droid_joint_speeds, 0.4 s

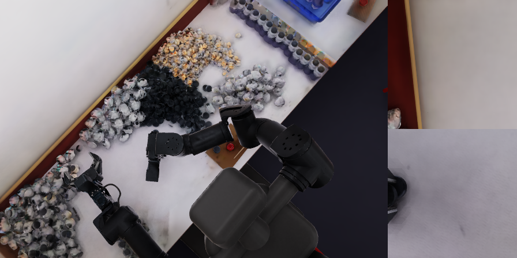R joints -31 -10 69 -75 53 22 77, 376 6 19, 0 0 -100, 81 59 0, 28. L joints 1 11 -4 -91 8 13 -5, 567 238 168, 96 -13 -24, -15 -99 -3, 107. Camera 175 7 1433, 11 -12 -99, -74 -67 0

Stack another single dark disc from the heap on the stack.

[0.02, -0.08, 0.00, -0.17, 0.02, 0.05, 0.08, 0.88, 0.00, 0.00, 0.00, 0.00, 0.00, 0.00, 0.00, 0.00]
